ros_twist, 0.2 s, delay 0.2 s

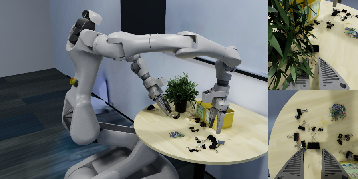R 365 -356 71, -8 1 -100, 13 99 0, 62. L 316 10 28, 34 -53 -78, -85 -53 0, 29. Base. Camera -652 -1493 819, 41 84 -34, 90 -44 0

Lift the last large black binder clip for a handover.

right_twist: {linear: {x: -0.001, y: 0.009, z: -0.064}, angular: {x: 0.00, y: 0.02, z: 0.03}}
right_gripper: {position: 0.064}
left_twist: {linear: {x: -0.041, y: 0.035, z: 0.135}, angular: {x: -0.04, y: 0.03, z: -0.01}}
left_gripper: {position: 0.030}
cmd_vel: {linear: {x: 0.000, y: 0.000}, angular: {z: 0.00}}
